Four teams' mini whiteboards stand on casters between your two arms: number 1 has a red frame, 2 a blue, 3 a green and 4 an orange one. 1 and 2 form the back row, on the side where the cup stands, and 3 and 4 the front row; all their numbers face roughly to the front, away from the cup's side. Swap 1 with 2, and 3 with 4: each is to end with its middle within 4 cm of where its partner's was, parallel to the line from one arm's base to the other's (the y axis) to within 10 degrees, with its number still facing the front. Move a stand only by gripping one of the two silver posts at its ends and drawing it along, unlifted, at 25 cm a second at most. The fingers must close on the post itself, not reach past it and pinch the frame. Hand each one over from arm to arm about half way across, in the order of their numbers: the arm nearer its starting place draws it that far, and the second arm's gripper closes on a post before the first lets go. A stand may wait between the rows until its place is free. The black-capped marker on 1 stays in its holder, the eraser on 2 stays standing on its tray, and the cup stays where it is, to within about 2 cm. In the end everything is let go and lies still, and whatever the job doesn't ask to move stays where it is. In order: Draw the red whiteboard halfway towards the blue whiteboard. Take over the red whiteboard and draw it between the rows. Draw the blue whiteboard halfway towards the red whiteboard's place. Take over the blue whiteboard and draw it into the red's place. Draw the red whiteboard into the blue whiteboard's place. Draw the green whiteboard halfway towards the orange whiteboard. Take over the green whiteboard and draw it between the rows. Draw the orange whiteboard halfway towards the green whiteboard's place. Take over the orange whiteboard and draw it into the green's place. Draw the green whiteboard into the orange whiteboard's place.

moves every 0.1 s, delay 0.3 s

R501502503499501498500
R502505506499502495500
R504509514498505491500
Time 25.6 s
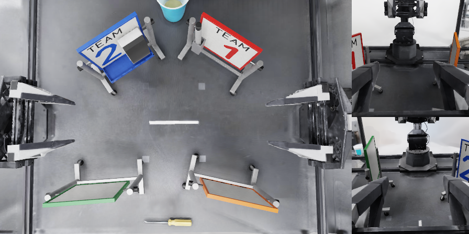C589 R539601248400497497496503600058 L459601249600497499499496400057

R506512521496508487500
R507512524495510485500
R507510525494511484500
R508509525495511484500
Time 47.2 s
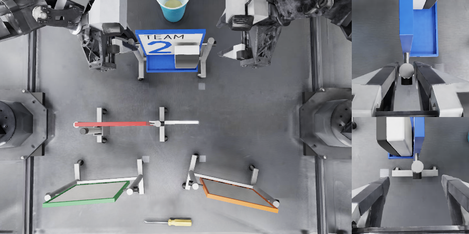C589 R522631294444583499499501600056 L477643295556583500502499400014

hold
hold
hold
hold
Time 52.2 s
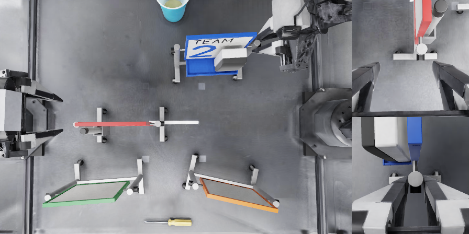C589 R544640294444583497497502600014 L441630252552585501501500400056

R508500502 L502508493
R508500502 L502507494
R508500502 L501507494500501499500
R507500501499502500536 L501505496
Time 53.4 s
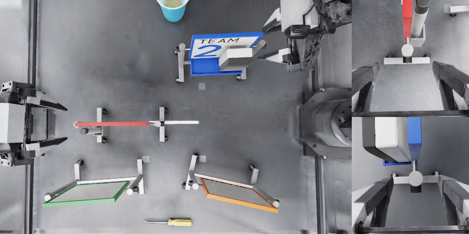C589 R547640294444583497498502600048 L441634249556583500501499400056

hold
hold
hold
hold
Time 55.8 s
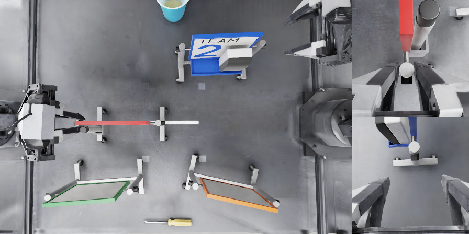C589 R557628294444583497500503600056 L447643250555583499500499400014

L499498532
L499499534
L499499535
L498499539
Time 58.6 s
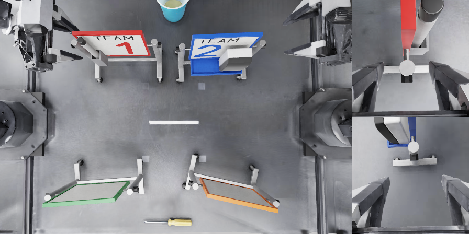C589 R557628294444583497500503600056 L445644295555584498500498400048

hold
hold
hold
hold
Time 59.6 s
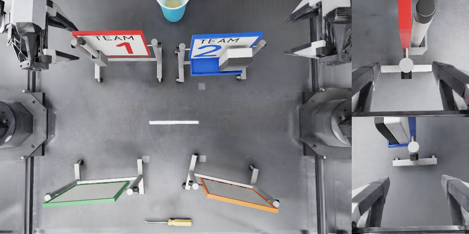C589 R557628294444583497500503600056 L443640294555584501501500400055

L487484467503498505500
L489491465501499505500
L490495463500499505500
L492499470500499505500
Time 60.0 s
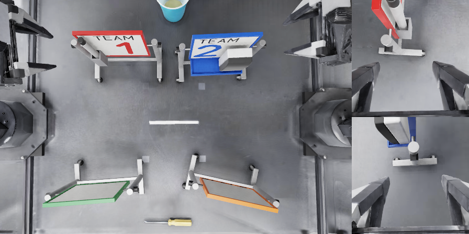C589 R557628294444583497500503600056 L436628286551585511509507401056

L493503469499501505500
L493505466498501505500
L495507474498501505500
L495509471498502505500
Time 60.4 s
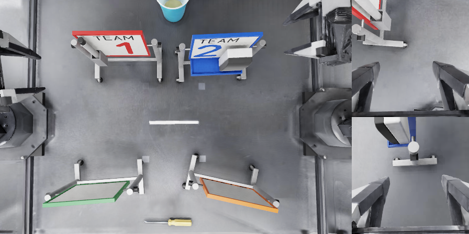C589 R557628294444583497500503600056 L433624274549586512511508401056

L494511469497501506500
L495511461497504506500
L496511461498505505500
L496511462499505504500
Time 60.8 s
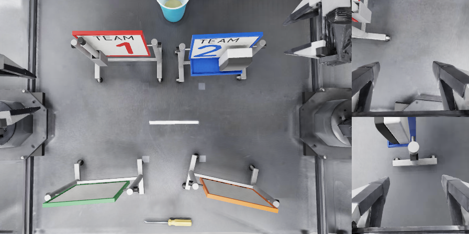C589 R557628294444583497500503600056 L431623263546588510512505401056

L497511463500505504500
L497510462501505503500
L497509461501504503500
L499508475502503502500
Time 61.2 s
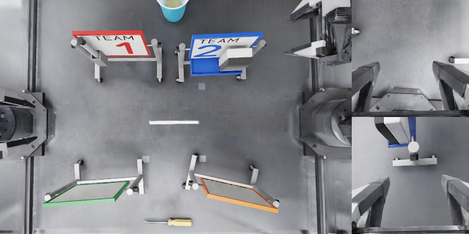C589 R557628294444583497500503600056 L429625248545589502507499400056

L499507475503503501500
L499506472502500499500
L499505473503503499500
L499505470503503497500
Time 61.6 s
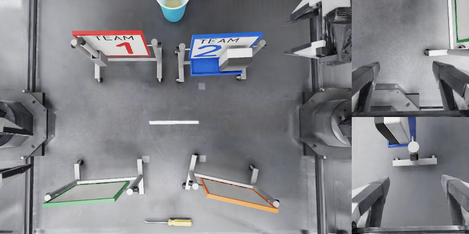C589 R557628294444583497500503600056 L427626235543590498503496400056

L501504469502499496500
L500504470502501496500
L501505473503500495500
L503507477503498494500
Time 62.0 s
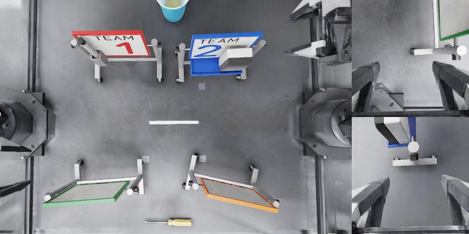C589 R557628294444583497500503600056 L426627225545589497504495400056

L503508476504499494500
L503507479503500494500
L504505486503500495500
L504506490503500496500
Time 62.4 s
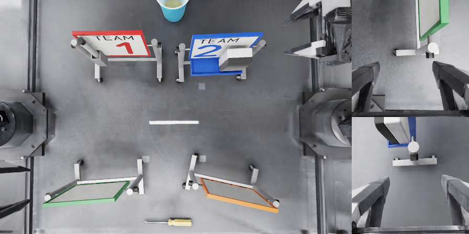C589 R557628294444583497500503600056 L425629216548587498505494400056

L504507493504499496500
L504508493504499496500
L504508493504500496500
L504509494504500497500
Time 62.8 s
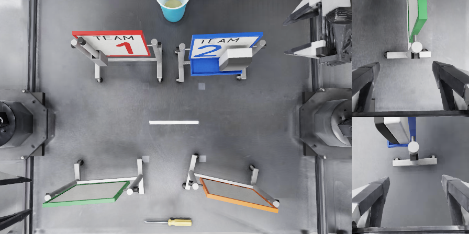C589 R557628294444583497500503600056 L425630211552586499507495400056

L504510495505500497500
L504509497505500497500
L503507499504501497500
L502505501503501498500
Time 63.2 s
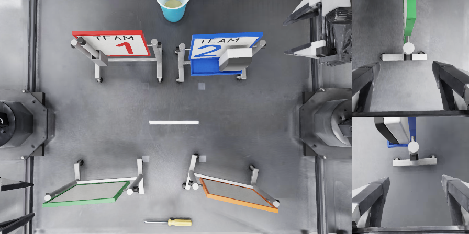C589 R557628294444583497500503600056 L426632208554584501508496400056

L502504502503501498500
L502504503503500498500
L502505502503500498500
L501504501503501499500
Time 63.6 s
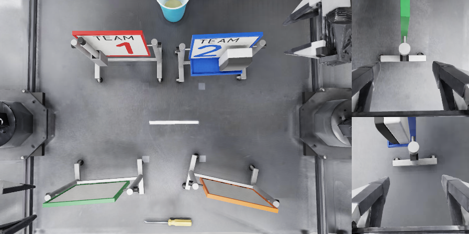C589 R557628294444583497500503600056 L426633208554584502508497400056

L501502501
hold
hold
hold
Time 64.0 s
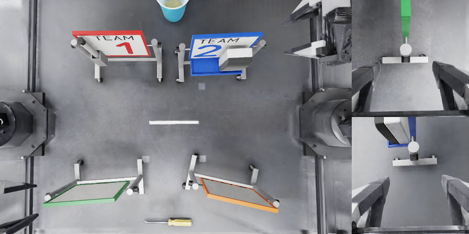C589 R557628294444583497500503600056 L426634208555583503508499400056

L505508500
L509517500
L513522501500499500490
L515523502500499500490
L513517502499499500480
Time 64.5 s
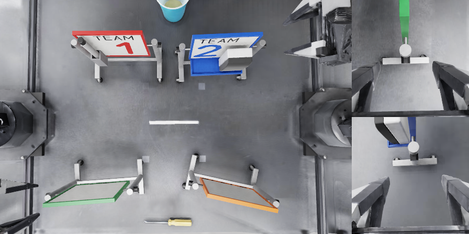C589 R557628294444583497500503600056 L427636208556583503506499400056

L510511502499499500486
L506504502500499500478
L504502501500499500485
L502501501500499500472
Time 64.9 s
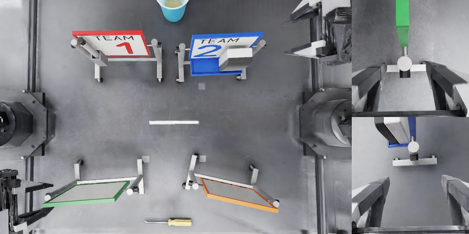C589 R557628294444583497500503600056 L431642208556583503507499400038

L502500501500499500479
L501500501500499500487
L501500502499499500487
R498496497 L503500505499499500486
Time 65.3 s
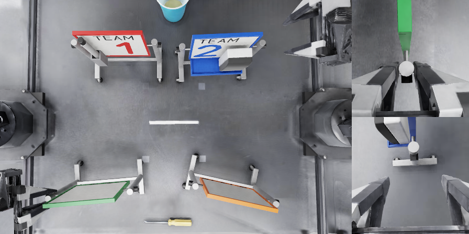C589 R557628294444583497500503600056 L432643208556583504507500400014

R496493494 L505500508
R492485486502499499500 L510500517
R488478480503499499500 L513500525
R484475475503498499500 L516500533
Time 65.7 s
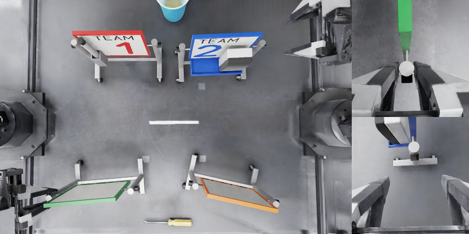C589 R557628294444583497500503600056 L433643209556583503507499400014

R483475474503498500500 L518500536500500500490
R488481483503498500500 L513500526
R486485483 L513501526
R483488481 L515501528
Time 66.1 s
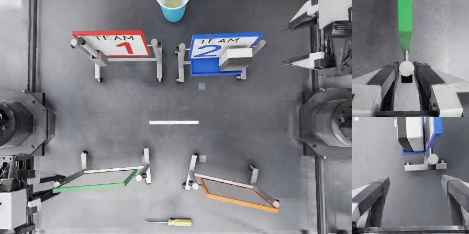C589 R553622287445584498500502600056 L438643217556583504507500400014

R485490484 L513501523
R482494482502498500500 L515500525
R478497481 L517500526
R473503475501500501500 L522500532498500500490
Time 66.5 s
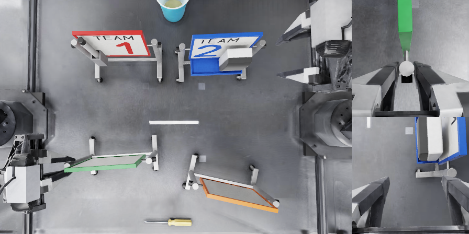C589 R548618279446584498498501600056 L443643228556583504506500400014

R471507473 L525501534
R472512475500500501500 L528500531498500500490
R474517476 L530500528
R484513485 L521501517
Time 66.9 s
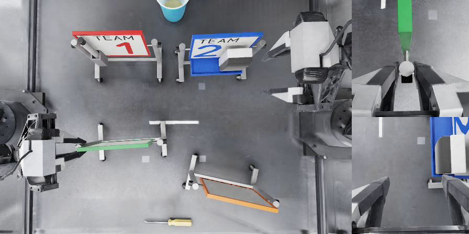C589 R541619271446584499499501600056 L449643238556583503505500400014

R484514485 L524501515498500501490
R484515485501501501500 L527500513499502501490
R486515486 L524500512
R487512487 L522500510499500500490
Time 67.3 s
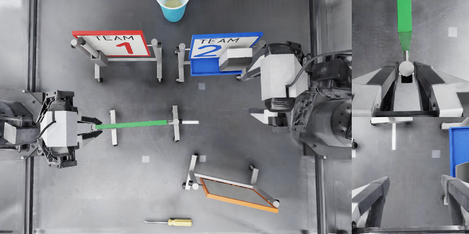C589 R532623263446584498499501600056 L459643247556583502504500400014

R487511491 L521500506499501500490
R488510491500501501500 L520501505
R490508492 L517500503499502500490
R492506494 L514501502
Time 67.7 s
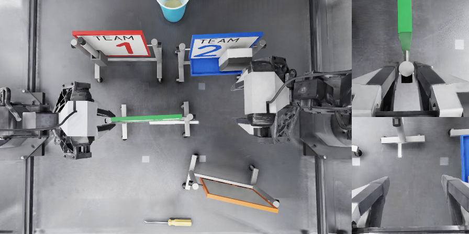C589 R528627258445584499499501600056 L466643251555583502503500400014

R495505497 L509501501
R495504497 L507501500
R495504497 L507501500
R494504497 L509500500
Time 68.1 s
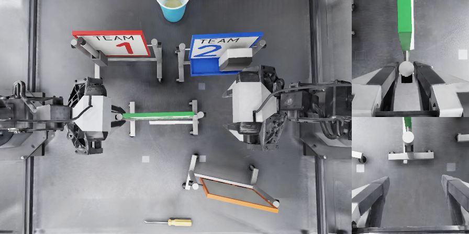C589 R524630255445584498499502600056 L472643253555583501501500400014

R494504497 L509501500
R494502497 L508500499
R495500498 L505501499
R497498499 L503500499
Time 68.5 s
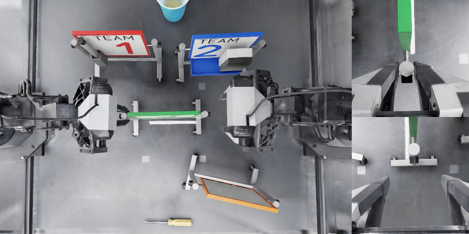C589 R523632254446584498500502600056 L474643254555583501501500400014

R498497501 L501501499
R498496501
R498496501
R498496501
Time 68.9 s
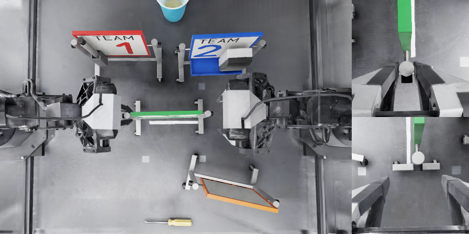C589 R522633253446584498500502600056 L475643254555583501501500400014

R498496500
R498497500
R498497500 L501501498
R499497500 L501501498
R499498500
hold
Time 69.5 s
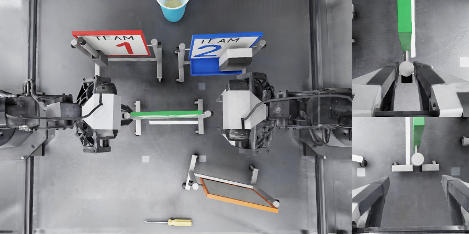C589 R522633253445584499500501600056 L475643254555583500501500400014

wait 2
R496507501
R491514502500499501500
R487522502500498500490
R487526502500498499490
R492523503500500498480 L501501498
R496518503500501498486
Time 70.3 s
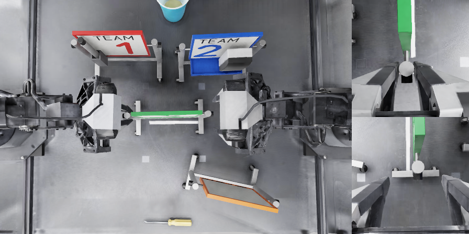C589 R519634253443582498499501600055 L475643254556583500501500400014

R500513504500501498478
R502511503500501497484
R503508503500501498472
R503507503500501498479
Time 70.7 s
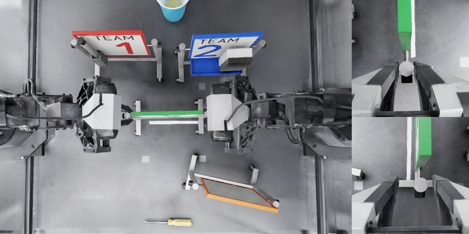C589 R515638253443582498497501600033 L475643254556583500501500400014

R503507501500500498488
R503506502500500498487
R503506502500500498487
R503506502
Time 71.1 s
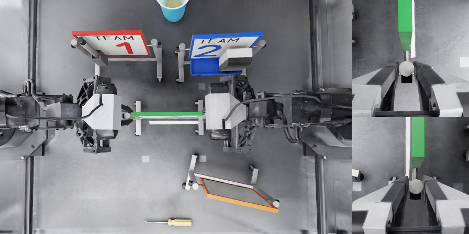C589 R514639253443582498497501600014 L475643254556583500501500400014

R503507501
R504506501
R503505501 L501501499499501500521
R503505501 L501501499499501500521
R507506501 L501500499499500500540
R509505501 L501497499499499499525
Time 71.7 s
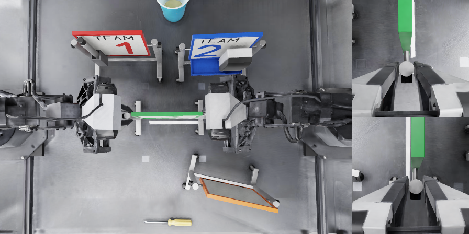C589 R514639253443582498498501600014 L475643254555583500501500400015

R518505501 L501496499499499499514
R526505501 L501496499
R535505501 L501496499
R540505501500501498490 L501496499
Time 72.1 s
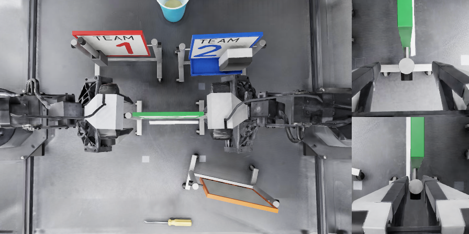C589 R516639253443582498498501600014 L475645254554584500500500400055

R541505501 L501496499
R538505501 L501496500
R529505500 L501497500
R524504501
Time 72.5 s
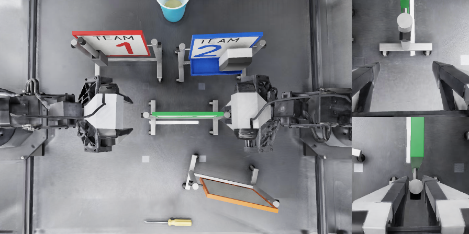C589 R527639253443582498498501600014 L475645254554584500501499400056

R522505500
R520504500
R517504500
R514504500501500499490
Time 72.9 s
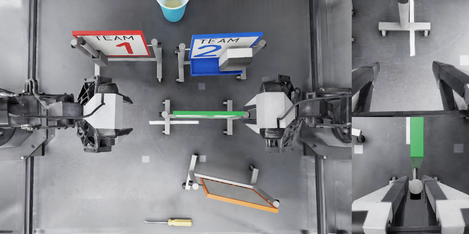C589 R536639253443582498499502600014 L475644254554584500501499400056

R510504501
R509505500
R510505501
R510504501
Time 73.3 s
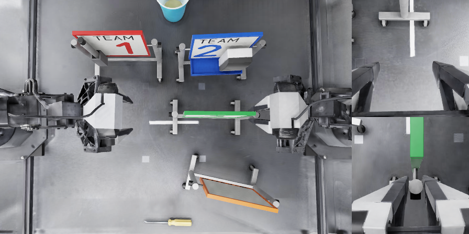C589 R541639253443582498500502600014 L475644254555584500501499400056

R510505500
R507505500500500498536
R505504501500500498536
R503503501500500498529
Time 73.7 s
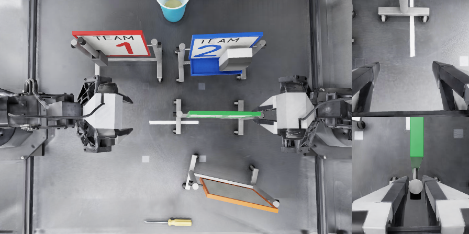C589 R544639253442582499500502600014 L475644254555584500501499400056

R501501501500501499509
hold
hold
hold
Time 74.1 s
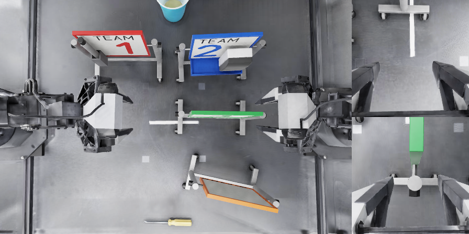C589 R545640253444583499499501600048 L475644254555584500501499400056

hold
R502493500501500501510
R505486500501500501510
R511469496502501504506
